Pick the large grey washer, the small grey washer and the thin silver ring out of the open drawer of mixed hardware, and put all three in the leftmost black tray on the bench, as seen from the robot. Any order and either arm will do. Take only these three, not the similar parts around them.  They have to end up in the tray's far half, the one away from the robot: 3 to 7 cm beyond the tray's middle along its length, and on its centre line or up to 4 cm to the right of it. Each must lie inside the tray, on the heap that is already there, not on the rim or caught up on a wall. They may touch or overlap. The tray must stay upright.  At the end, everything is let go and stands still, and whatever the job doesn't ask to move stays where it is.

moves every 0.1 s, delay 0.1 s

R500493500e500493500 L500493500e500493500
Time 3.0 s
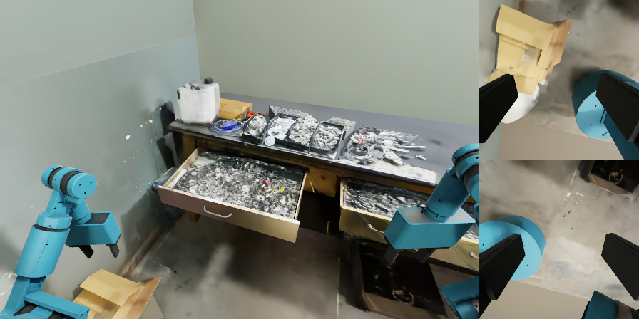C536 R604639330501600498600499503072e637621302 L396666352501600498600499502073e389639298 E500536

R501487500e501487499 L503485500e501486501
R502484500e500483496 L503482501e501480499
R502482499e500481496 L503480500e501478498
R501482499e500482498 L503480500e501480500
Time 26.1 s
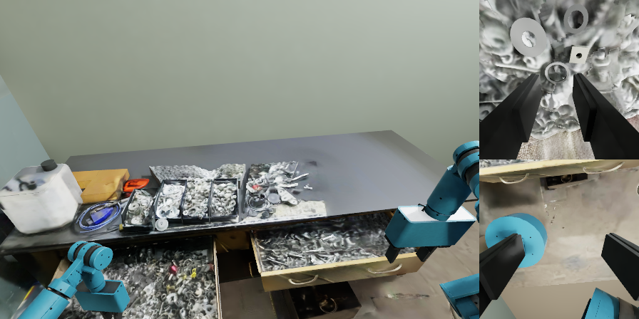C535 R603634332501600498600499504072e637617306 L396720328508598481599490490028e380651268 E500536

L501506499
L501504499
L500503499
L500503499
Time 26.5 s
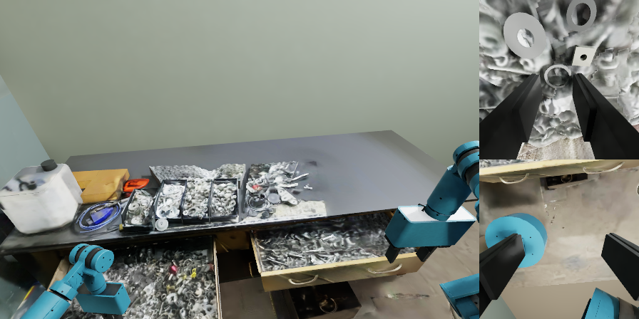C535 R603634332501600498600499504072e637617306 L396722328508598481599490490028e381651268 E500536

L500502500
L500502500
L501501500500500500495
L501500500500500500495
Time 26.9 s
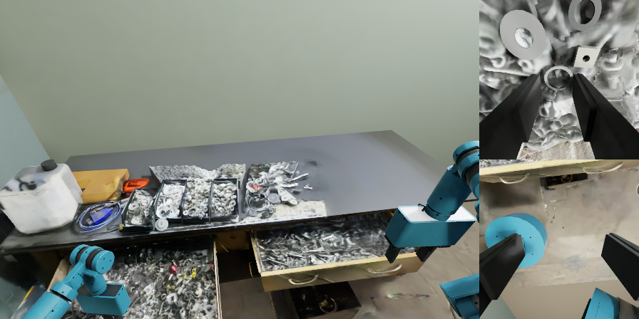C535 R603634332501600498600499504072e637617306 L396723328508598481599490490028e381651268 E500536

L500500500500500500495
L500500500500500500495
L500500499500500500495
L500500500500500500495
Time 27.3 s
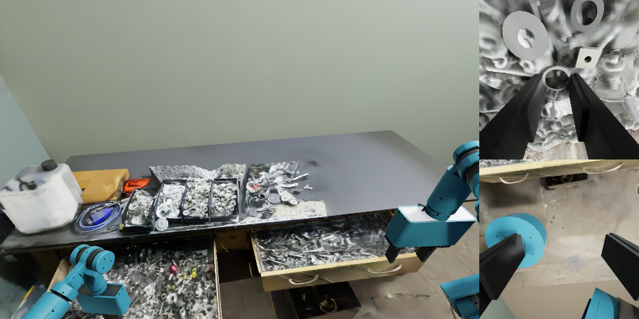C535 R603634332501600498600499504072e637617306 L396723328508598481599490490022e381651268 E500536

L500500500500500500495
L500500500500500500495
L500498500500500500509
L499495500
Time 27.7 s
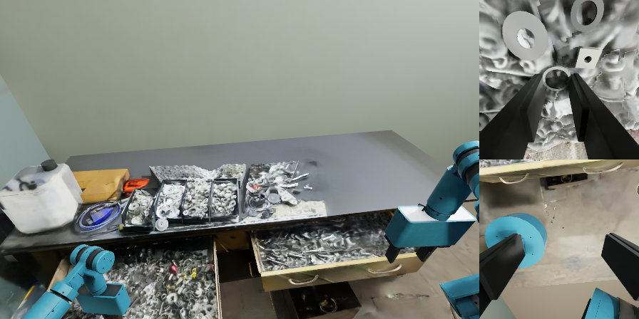C535 R603634332501600498600499504072e637617306 L396723328508598481599490490022e381651268 E500536

L498490500
L498486501
L499491501
L499497501
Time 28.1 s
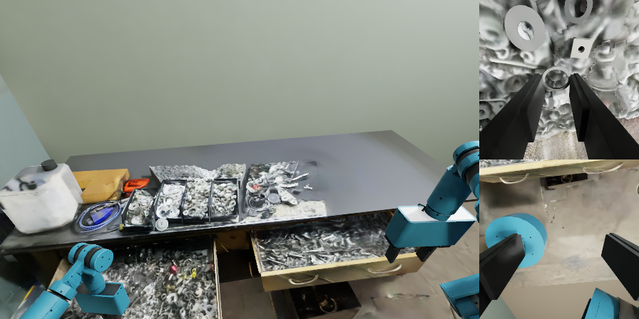C535 R603634332501600498600499504072e637617306 L396720327508598480599490490022e381651268 E500536

L500499500
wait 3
L501492503
L502485507501500500500
L504469515503499501500
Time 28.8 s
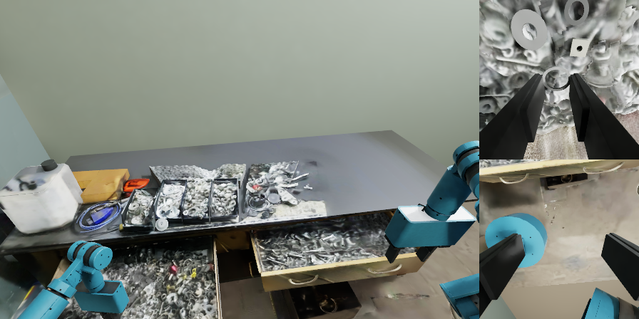C535 R603634332501600498600499504072e637617306 L396717328508598480599490490022e381651269 E500536

L506455520504498501500
L508448526506498501500
L509445528506498501500
L508445532506498501500
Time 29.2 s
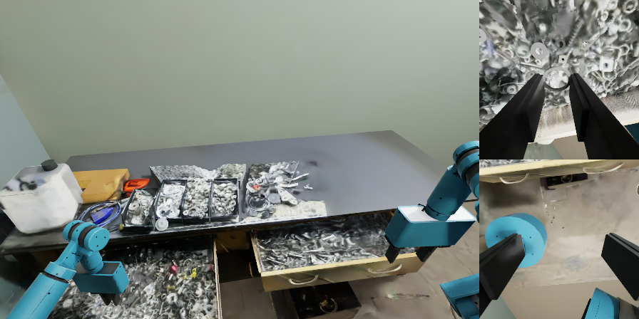C535 R603634332501600498600499504072e637617306 L398699336507599486599492493022e383648277 E500536

L508446535506497501500
L508447536506497501500
L508447537506498501500
L508447537506498501500
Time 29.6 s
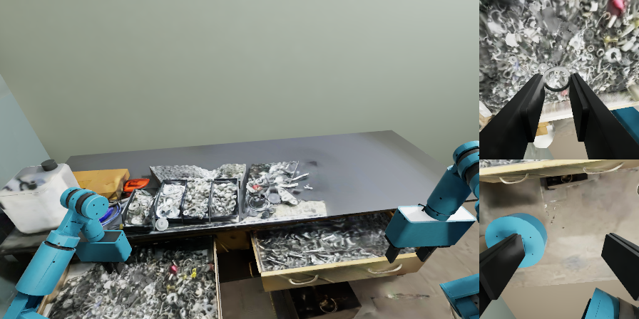C535 R603634332501600498600499504072e637617306 L401676350505600494600494496022e387640292 E500536

L508447536506498501500
L508451538506498502500
L508455541506497502500
L509472550505497501500
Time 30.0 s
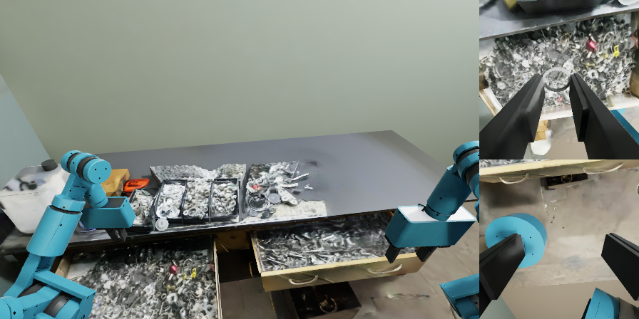C535 R603634332501600498600499504072e637617306 L404656366503600503600497499022e390628307 E500536

L509488558505498501500
L509496560505498502500
L509497561505498502500
L509497560505498501500
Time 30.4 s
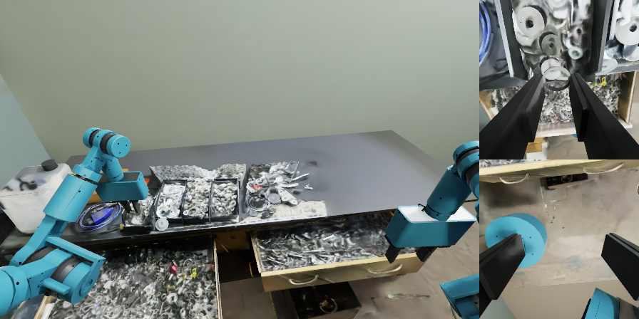C535 R603634332501600498600499504072e637617306 L408651391501599510600499503022e394613319 E500536

L509497560505498501500
L507506545503498501500
L504514530
L502517517501500501500
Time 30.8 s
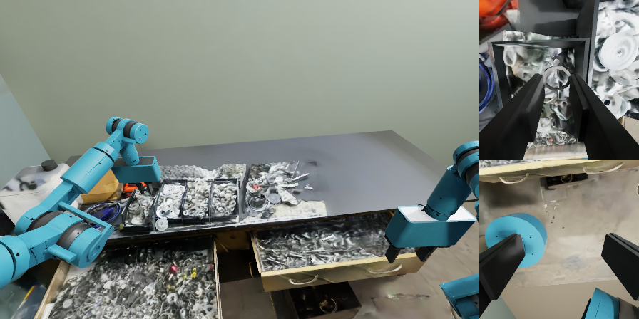C535 R603634332501600498600499504072e637617306 L411654413499599516600500506022e399598328 E500535

L501516507
L500512502
L500506501
L500502501500500500514
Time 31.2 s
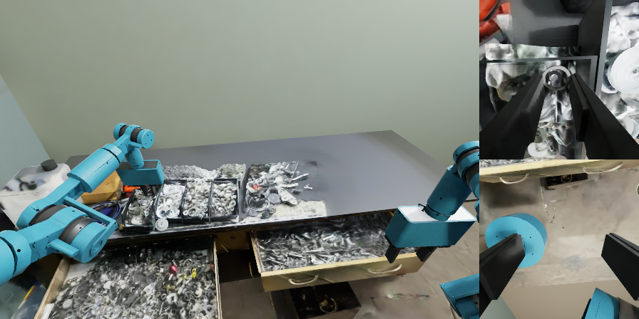C535 R603634332501600498600499504072e637617306 L411659416499598517600500506022e401595329 E500535

L500500500500500500507
hold
hold
hold
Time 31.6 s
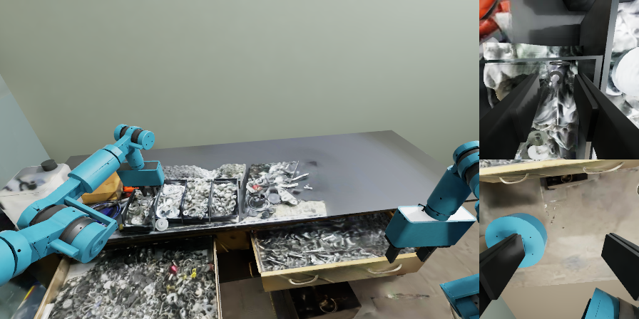C535 R603634332501600498600499504072e637617306 L411660416498599517600501506030e401595329 E500535

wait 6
L500492498
L500485497
L499474492500498500500
L499465486500497499500
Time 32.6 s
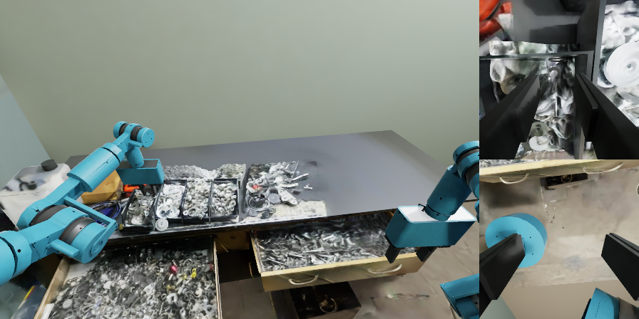C535 R603634332501600498600499504072e637617306 L412655414498599516600501506030e400596328 E500536

L495478469499490499500
L491493454499483498500
L490504446498481498500
L489508443498480498500
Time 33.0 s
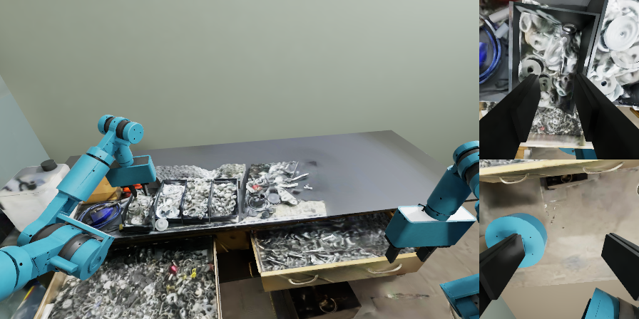C535 R603634332501600498600499504072e637617306 L409647400497599515597499524030e398607323 E500536

L490509442498480497504
L490509442498479497500
L490516448498478497500
L490524454498478497500
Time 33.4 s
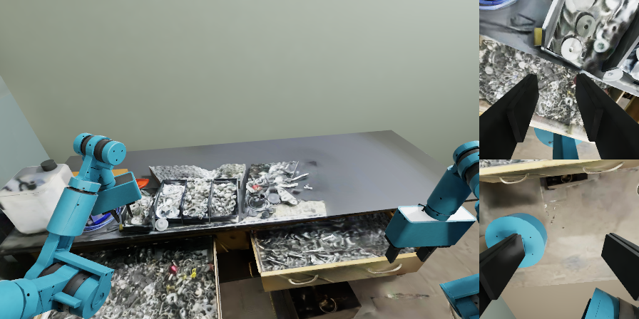C535 R603634332501600498600499504072e637617306 L404650376496599511584497554034e400624311 E500536

L490538463497477498500e502533467
L491549470497476498500e500532464
L490554472497476497500
L490554473497475497500
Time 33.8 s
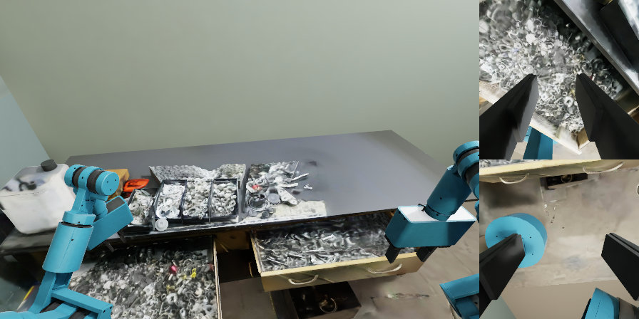C535 R603634332501600498600499504072e637617306 L400667361497600506560497580034e402638297 E500536

L490554473497475497500
L490554473497475497500
L489554472497475498500
L488553472497474498500e500516465
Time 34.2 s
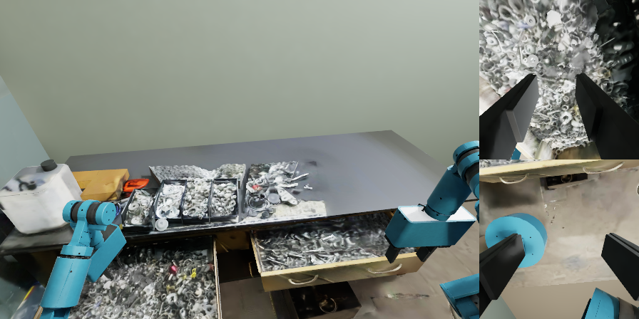C535 R603634332501600498600499504072e637617306 L395689351499600503525497597034e406647282 E500536

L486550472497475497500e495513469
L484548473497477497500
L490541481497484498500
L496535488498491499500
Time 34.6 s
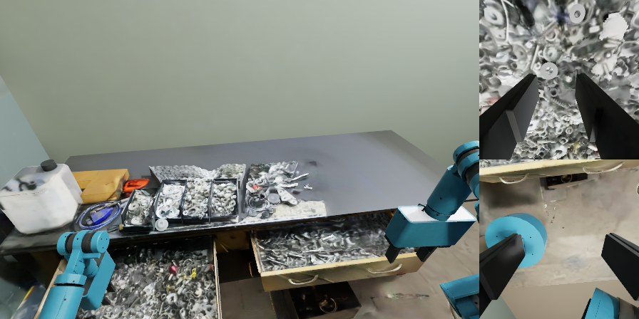C535 R603634332501600498600499504072e637617306 L389710340502600500490500599034e406652270 E500536

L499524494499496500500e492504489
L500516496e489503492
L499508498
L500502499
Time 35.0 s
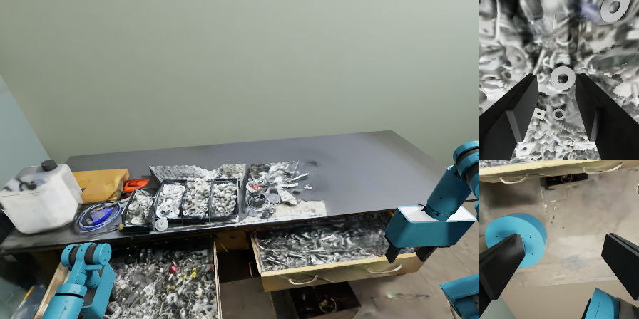C535 R603634332501600498600499504072e637617306 L389719338503600499484502599034e404654266 E500536

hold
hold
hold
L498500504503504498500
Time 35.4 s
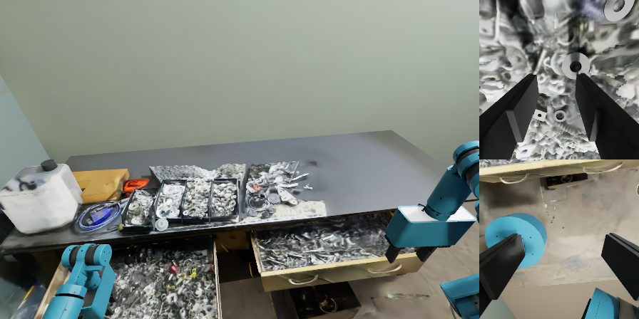C535 R603634332501600498600499504072e637617306 L389719338503600499484502599034e404654266 E500536

L495501509505508496500
L494502508505508496500
L494502507504508497500
L496501503502504498500
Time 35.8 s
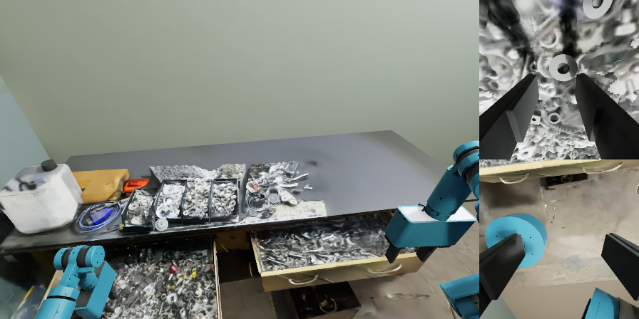C535 R603634332501600498600499504072e637617306 L387720341508600504495496600034e400654265 E500536

L498500501
hold
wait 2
L500502500
L501505500
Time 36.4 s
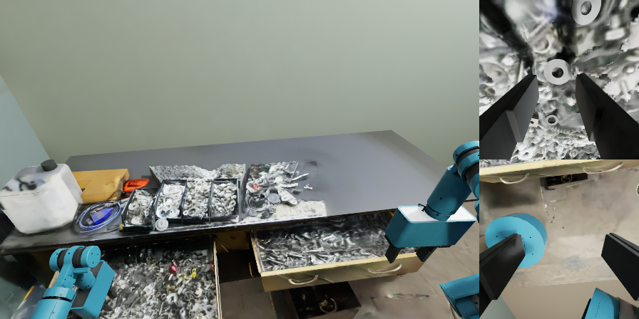C535 R603634332501600498600499504072e637617306 L386720342509599506496495600034e398654265 E500536

L500506500
L500505500
L500504500
L500503500
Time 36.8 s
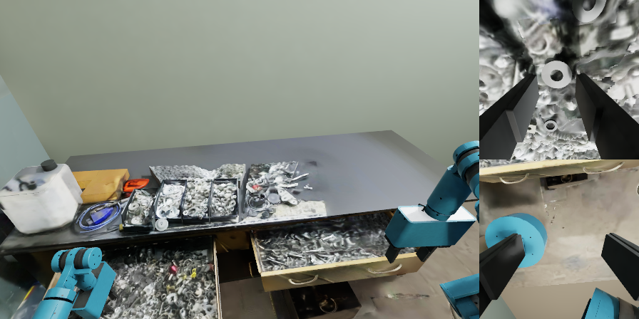C535 R603634332501600498600499504072e637617306 L387722342509599506496495600034e398654265 E500536

L500502500
L500502501
L500502500
L500502500
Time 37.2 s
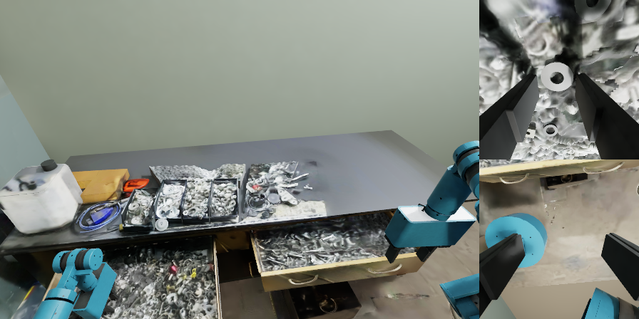C535 R603634332501600498600499504072e637617306 L387724342509599506496495600034e398654265 E500536

L500501500500500500495
L500500500500500500495
L500500500500500500495
L500500500500500500495
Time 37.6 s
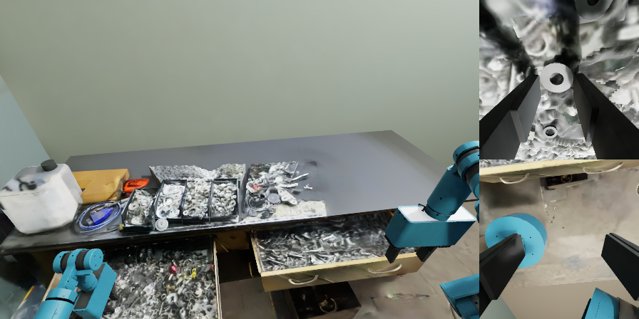C535 R603634332501600498600499504072e637617306 L387724342509599506496495600029e398654265 E500536

L500500500500501500495
L499500500500500500495
L500500500500500500495
L500500500500500500495
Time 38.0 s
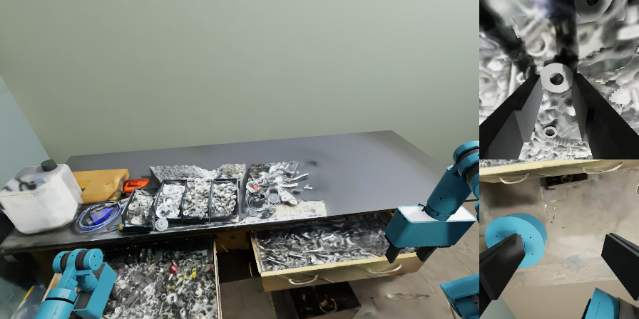C535 R603634332501600498600499504072e637617306 L387724342509599506497495600027e398654265 E500536

L500497500500500500509
L500495499
L500490499
L500486499
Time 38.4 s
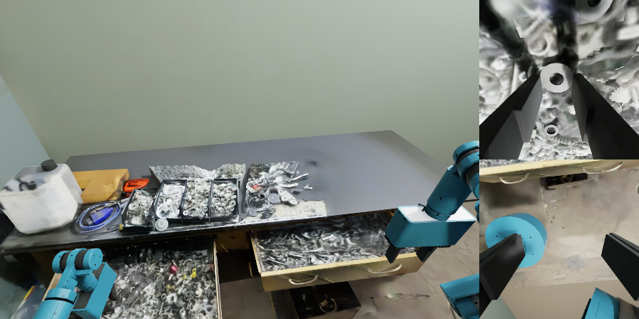C535 R603634332501600498600499504072e637617306 L387723342509599505497495600027e398654265 E500536

L500491499
L500498500e495500499
hold
hold
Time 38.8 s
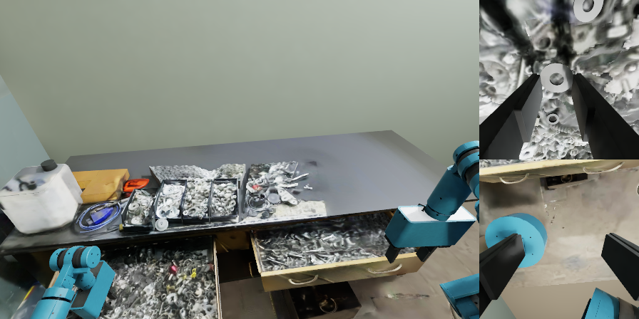C535 R603634332501600498600499504072e637617306 L387720341509599505497495600027e398654265 E500536

hold
hold
L500492502500503501500
L501484505500506501500
L503469512501511502500
